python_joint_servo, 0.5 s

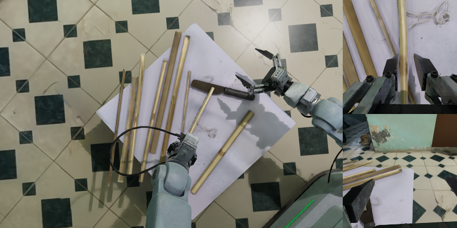R joints -78 73 28 115 15 -23 0, 539 -219 140, 95 13 -28, 14 -99 1, 101. L joints -43 -60 114 -92 -82 21 19, 486 88 42, 9 -33 -94, -96 -28 0, 22. Camera 555 93 1407, 3 -3 -100, -71 -70 0
right.servo_j([-1.357, 1.272, 0.489, 2.008, 0.268, -0.404, 0.004])
right.gripper.move(0.101)
left.servo_j([-0.750, -1.045, 1.986, -1.601, -1.424, 0.367, 0.326])
left.gripper.move(0.022)

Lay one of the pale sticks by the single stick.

left.servo_j([-0.740, -1.057, 1.979, -1.580, -1.429, 0.368, 0.331])
left.gripper.move(0.023)
